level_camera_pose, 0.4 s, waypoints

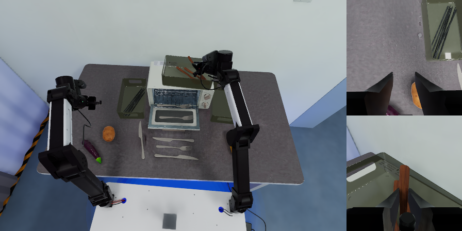R 123 652 704, -65 36 66, 73 10 67, 14. L -391 735 503, 2 88 47, 100 0 -4, 34. Camera 939, 2 85 52, 100 -2 0
R531663426435536566573510567014 L402684376502588547600500496034

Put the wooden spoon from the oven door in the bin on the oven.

R531663426434535567573510567037 L402684376502588547600500496035
